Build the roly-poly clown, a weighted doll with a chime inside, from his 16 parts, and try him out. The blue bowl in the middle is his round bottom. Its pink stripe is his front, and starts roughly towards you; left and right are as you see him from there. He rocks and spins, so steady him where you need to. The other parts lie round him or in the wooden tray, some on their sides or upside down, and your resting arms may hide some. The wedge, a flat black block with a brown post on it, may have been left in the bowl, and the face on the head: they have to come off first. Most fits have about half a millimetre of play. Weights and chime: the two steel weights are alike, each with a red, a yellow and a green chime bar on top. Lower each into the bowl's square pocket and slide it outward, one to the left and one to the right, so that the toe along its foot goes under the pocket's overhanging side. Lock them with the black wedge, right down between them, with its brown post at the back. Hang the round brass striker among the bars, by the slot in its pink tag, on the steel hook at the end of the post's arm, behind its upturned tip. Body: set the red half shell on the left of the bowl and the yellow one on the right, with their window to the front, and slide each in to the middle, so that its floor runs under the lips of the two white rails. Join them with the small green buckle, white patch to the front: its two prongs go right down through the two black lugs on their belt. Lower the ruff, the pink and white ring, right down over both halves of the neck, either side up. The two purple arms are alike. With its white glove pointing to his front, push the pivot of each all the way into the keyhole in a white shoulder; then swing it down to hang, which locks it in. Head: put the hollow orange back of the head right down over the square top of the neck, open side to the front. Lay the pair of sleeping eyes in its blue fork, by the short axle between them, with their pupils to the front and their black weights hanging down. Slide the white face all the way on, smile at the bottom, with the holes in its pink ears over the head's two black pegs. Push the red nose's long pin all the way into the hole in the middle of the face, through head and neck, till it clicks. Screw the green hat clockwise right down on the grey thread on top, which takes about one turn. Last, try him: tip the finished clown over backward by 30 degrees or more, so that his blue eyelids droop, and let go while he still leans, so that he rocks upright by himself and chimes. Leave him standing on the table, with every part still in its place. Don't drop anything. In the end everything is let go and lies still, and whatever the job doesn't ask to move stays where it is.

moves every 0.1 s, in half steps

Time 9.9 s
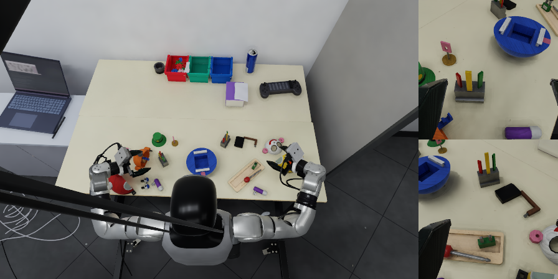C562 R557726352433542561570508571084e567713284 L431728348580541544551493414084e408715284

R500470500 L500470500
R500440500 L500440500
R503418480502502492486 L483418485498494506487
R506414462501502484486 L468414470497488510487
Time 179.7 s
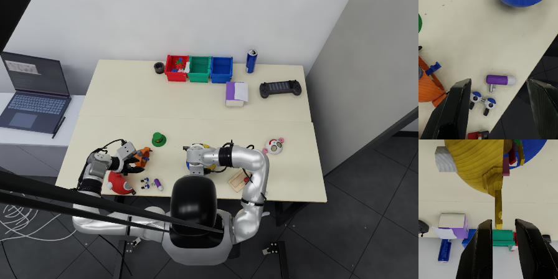C562 R485720355502586552400500504018e528670321 L426724341556579525556486419045e408679285

L411512479497490520500
L411514477495492520500
L409514477495492520500
L407516475495492520500
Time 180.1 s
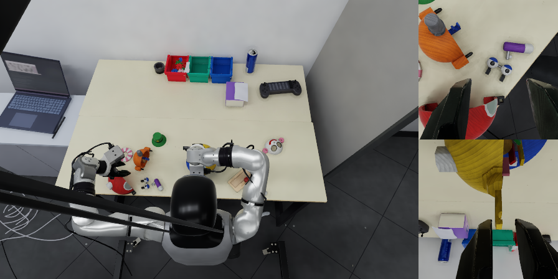C562 R485720355502586552400500504018e528670321 L412726337546585526560492421045e408678283

L408518473493492520500
L408522471493492520500
L410526469491492521500
L414536469489492521500
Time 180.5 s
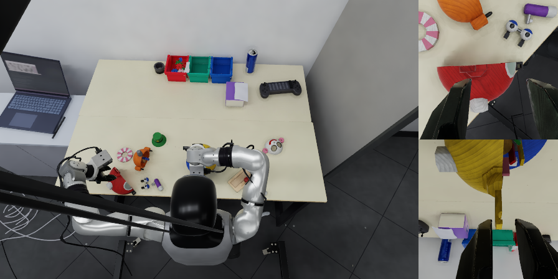C562 R485720355502586552400500504018e528670321 L398729334536590525563497422045e408679284

L422542468489492521500
L432540470489492519500
L444532473491492517500
L461534478493494512500
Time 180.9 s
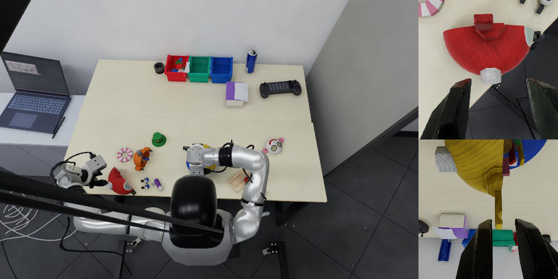C562 R485720355502586552400500504019e528670321 L389735331527594522565499424045e407682286

L471534482493494510500
L479532483492494508500
L479526485492494508500
L481524483492494506500
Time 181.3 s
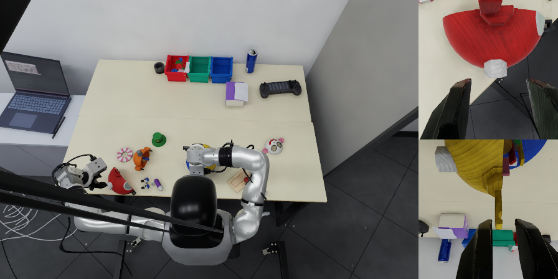C562 R485720355502586552400500504019e528670321 L387739330524595521565500424045e407683287

L483524483492496506500
L481522483492494506500
L483522483492496506500
L483518483494494506500
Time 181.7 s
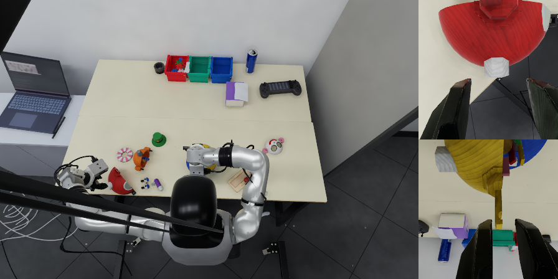C562 R485720355502586552400500504019e528670321 L387742330522596520565501424045e406684287

L485512483494494504500
L489508485494496502500
L487506485494496502500
L487506487496496502500
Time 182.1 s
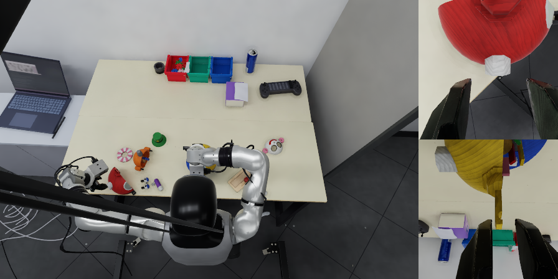C562 R485720355502586552400500504019e528670321 L386743329521596519566501425045e406684287

L487504487496496502500
L491504488
L494502494
L496500496
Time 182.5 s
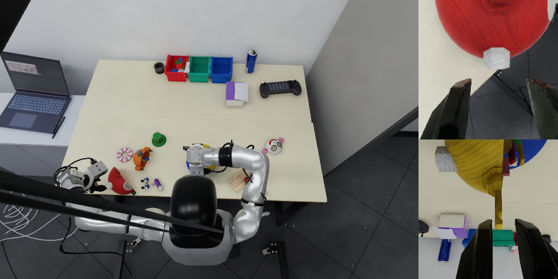C562 R485720355502586552400500504019e528670321 L385743328520596518567500426045e406684287

hold
hold
hold
L502520500
L504536502500498500500
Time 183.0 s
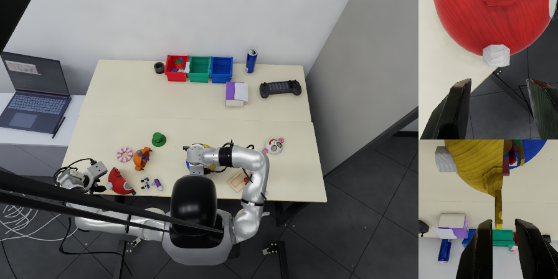C562 R485720355502586552400500504019e528670321 L384745327519597517567500426045e406685287

L506534504
L508528508
L508526508
L508526508
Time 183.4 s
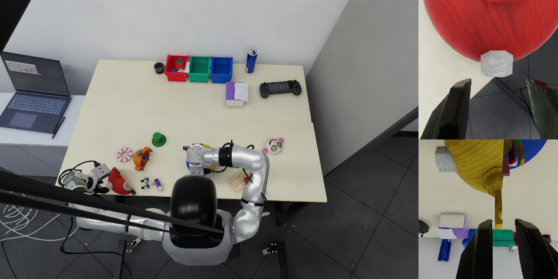C562 R485720355502586552400500504019e528670321 L385750328519597517567500426045e406687289

L504518506
L504514506
L504514506
L506516506
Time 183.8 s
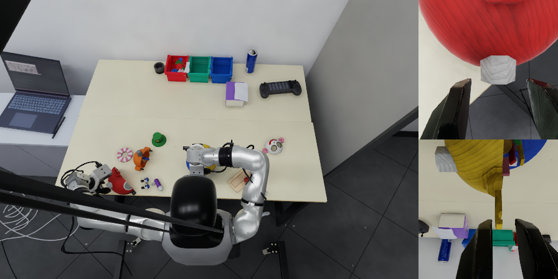C562 R485720355502586552400500504019e528670321 L386753328519597517567500426045e406688289

L506518506502498498500
L506516506
L504510506
L502502504
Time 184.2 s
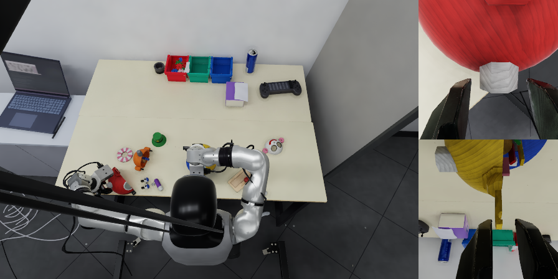C562 R485720355502586552400500504019e528670321 L386755329519597518568500426045e406689290

hold
L504500504
L504500504
L502500502
L502500502502500498500
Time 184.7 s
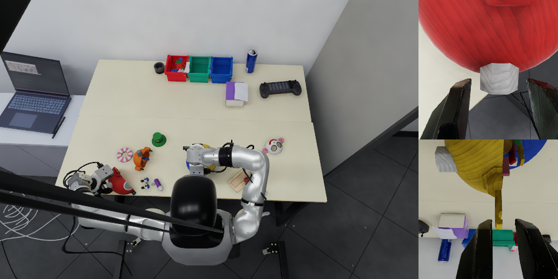C562 R485720355502586552400500504019e528670321 L387755329520596518568500427045e406690290

L500500504
hold
hold
L500500500502502500460
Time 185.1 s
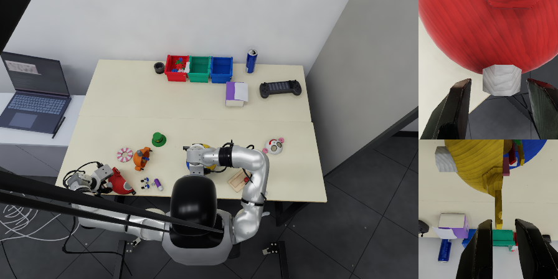C562 R485720355502586552400500504019e528670321 L386755329520596519568500427037e406690290

L500500500502502500460
L500500500500500500471
L500498500500500500474
L500498500500500500473
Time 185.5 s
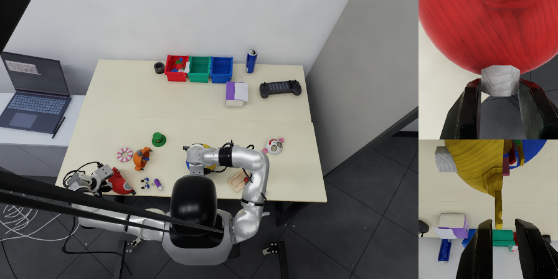C562 R485720355502586552400500504019e528670321 L387755329520596519568500426028e406690290

L500498500500500500473
L500482500
L500464500
L500452502
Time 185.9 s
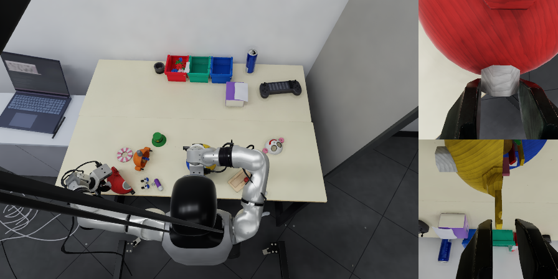C562 R485720355502586552400500504019e528670321 L386751329520596519568500427028e406688289

L500450502
L500468502
L502484502
L502496502
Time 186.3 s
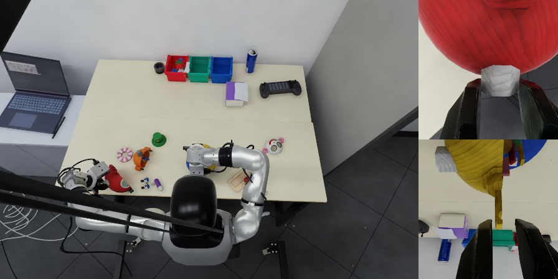C562 R485720355502586552400500504019e528670321 L386747329521596519568500427028e406685288

L500496504
L498496504
L498496504
L500496502
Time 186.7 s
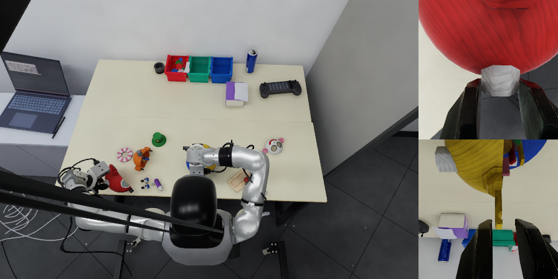C562 R485720355502586552400500504019e528670321 L386747329521596519568500427028e406685288

hold
hold
hold
hold
